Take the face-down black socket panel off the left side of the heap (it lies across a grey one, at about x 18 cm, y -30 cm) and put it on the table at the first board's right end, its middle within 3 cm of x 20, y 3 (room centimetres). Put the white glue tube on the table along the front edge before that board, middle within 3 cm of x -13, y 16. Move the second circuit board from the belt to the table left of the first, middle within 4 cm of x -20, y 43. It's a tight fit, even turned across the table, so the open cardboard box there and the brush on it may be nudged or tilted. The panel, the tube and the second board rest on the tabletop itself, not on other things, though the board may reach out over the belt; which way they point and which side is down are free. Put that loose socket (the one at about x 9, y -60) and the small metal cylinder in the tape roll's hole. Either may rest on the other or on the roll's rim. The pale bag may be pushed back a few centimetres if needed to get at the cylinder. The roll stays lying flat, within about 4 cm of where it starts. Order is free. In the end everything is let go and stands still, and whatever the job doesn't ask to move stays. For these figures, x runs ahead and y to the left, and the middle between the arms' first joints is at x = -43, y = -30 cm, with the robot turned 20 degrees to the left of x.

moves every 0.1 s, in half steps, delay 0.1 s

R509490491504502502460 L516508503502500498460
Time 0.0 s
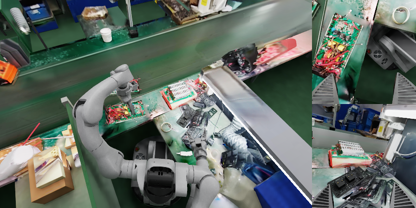C556 R580795391505532595596471505119e532763235 L455758413498600502568502427119e442650338

R517480483508504501460 L532516506506500496460
R540460463516510503460e513444457 L567536508509498491461
R556444446524516504485e519426449 L593550510511498487486e538492495
R562440434526516504494 L609558515513498487494e550492495
R565436429528516504500 L614556522519498489500
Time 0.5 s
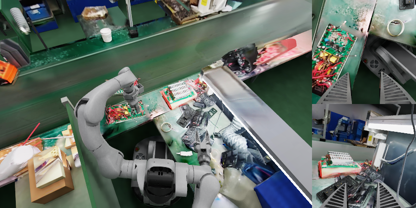C556 R589785384512518598596475492059e533754229 L470766415506599509570502428060e445650338

R573430429530518506500e512444473 L615560518519498487500
R575428429530520506500e528454468 L615562518517498487500
R566430431530518504500 L617564518517498485500
R566428431530518504500 L619566516515500485500
R571426429530518506500e527482482 L619566512515498485500
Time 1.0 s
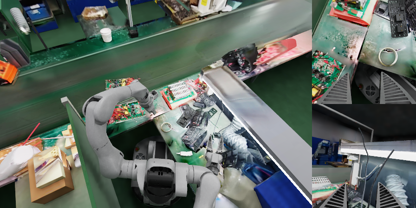C556 R607766367528492596595485471059e535743224 L500780421518595525572505431060e454651340

R572426431530518506500e541486477 L619566512515498485500
R554438444526514504500 L617568512515498485500
R549446451524512502500 L619568512515498485500
R536460466516508503500e523498490 L619570512515496487500
R521474479510506501500e527494486 L619572510515496487500
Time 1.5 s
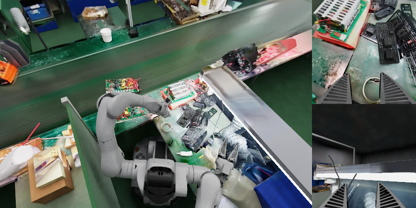C556 R622751352542472586590498456059e539741222 L530795425530587539574505433060e464658351

R505488492 L619572508515498485500e551576569
R500496498 L619572510515498485500e551588569
L605566509513498485500
Re516496493 L595560506511498487500
Re520494493 L568540503507500491500
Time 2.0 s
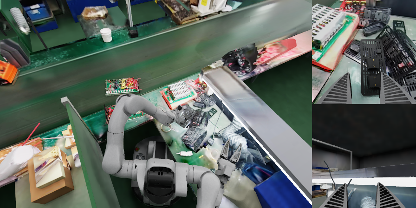C556 R624748350544469585589500454059e542741221 L558810429538576552577505436060e478675364

R496500500 L546526499504500496500
L522512501e501524516
L510504499e491514515
hold
hold
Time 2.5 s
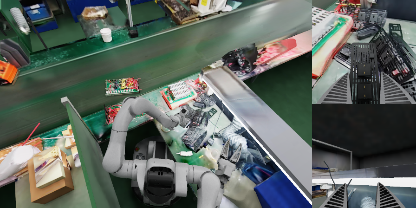C556 R624748350543469585589500454059e543740220 L566815429540574554577504437060e483683367

hold
hold
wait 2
L507508510500500500495
L513516519500500500495
L522534531
